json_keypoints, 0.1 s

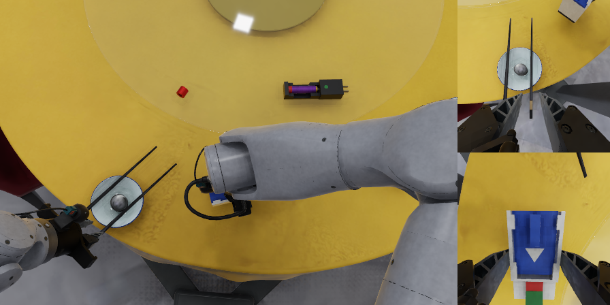R 343 -47 75, 12 0 -99, 94 31 12, 62. L 220 234 98, 28 -24 -93, -64 -77 0, 29. Camera 130 -48 940, 31 3 -95, 8 -100 0
{"right": {"points": [328.0, -47.4, 193.7, 303.8, -59.4, 69.9, 381.2, -34.2, 79.4]}, "left": {"points": [185.7, 262.9, 209.9, 204.0, 215.3, 98.5, 235.6, 253.2, 98.4]}}

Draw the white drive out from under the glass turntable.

{"right": {"points": [311.3, -40.0, 192.6, 284.2, -54.1, 71.3, 352.1, -35.7, 74.4]}, "left": {"points": [185.6, 262.9, 209.8, 203.8, 215.0, 98.5, 235.8, 253.5, 98.4]}}
